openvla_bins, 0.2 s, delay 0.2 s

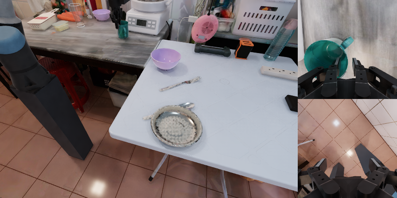R -374 101 84, -2 70 71, -86 35 -38, 85. L -196 -474 938, 0 68 74, -28 71 -65, 25. Camera 439, 2 -70 -72

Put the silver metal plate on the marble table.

128 128 128 128 128 128 255 129 113 102 128 127 128 76
